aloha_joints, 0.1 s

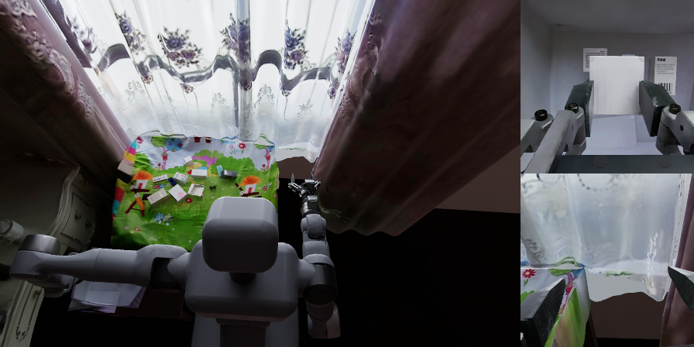R joints -76 78 33 115 10 -23 -3, 546 -224 387, 96 12 -25, 12 -99 2, 88. L joints 59 11 59 -79 -92 -22 23, 92 680 187, 35 -3 -94, -7 -100 0, 35. Camera -173 -36 1621, 50 1 -87, 6 -100 2
[1.028, 0.192, 1.037, -1.383, -1.598, -0.379, 0.394, 0.39, -1.326, 1.367, 0.569, 2.008, 0.178, -0.403, -0.047, 1.00]

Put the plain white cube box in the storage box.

[1.042, 0.100, 1.067, -1.257, -1.620, -0.413, 0.426, 0.00, -1.326, 1.367, 0.569, 2.008, 0.178, -0.403, -0.047, 1.00]
